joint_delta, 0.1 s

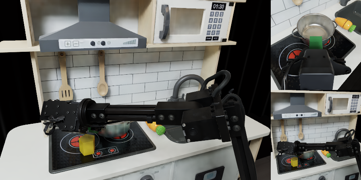R joints 47 22 -12 -52 88 96, 344 188 75, 52 -59 -61, -71 -70 7, 26. Camera -95 293 352, 83 -42 -37, -44 -90 3

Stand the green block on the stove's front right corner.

R495398640500440520474
